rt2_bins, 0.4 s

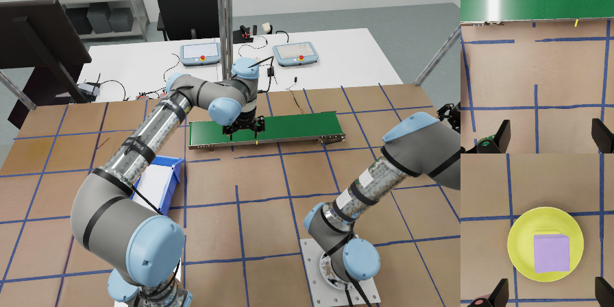R 463 -895 229, 0 0 -100, -100 1 0, 88. L 437 -37 340, 0 0 -100, -1 -100 0, 88. Camera -106 39 1093, 54 -2 -84, -8 -100 -2

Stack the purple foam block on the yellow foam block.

0 128 128 128 128 128 128 0 128 128 128 128 128 128 0
